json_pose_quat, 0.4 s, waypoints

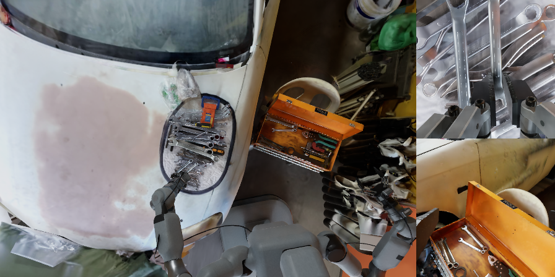R 300 -457 132, 90 35 -26, 36 -93 -1, 100. L 425 416 10, 24 -25 -94, -85 -53 -8, 9. Camera 514 274 1492, 5 -1 -100, -16 -99 0
{"right": {"position": [0.300, -0.457, 0.132], "rotation": [0.115, -0.779, -0.143, -0.599], "gripper": 0.100}, "left": {"position": [0.425, 0.416, 0.010], "rotation": [0.050, 0.858, -0.483, 0.168], "gripper": 0.009}}

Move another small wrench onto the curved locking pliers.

{"left": {"position": [0.426, 0.413, 0.007], "rotation": [0.050, 0.857, -0.484, 0.170], "gripper": 0.000}}
